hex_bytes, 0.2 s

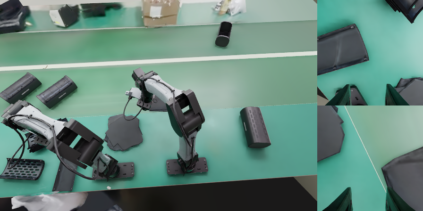R -75 759 458, -14 99 7, 35 -2 94, 37. L -440 694 246, 0 100 0, 29 0 96, 37. Camera 854, 0 85 52, 100 0 0

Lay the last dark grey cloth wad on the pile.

7598EB7CC80F7F77039C98008008008008008009E2
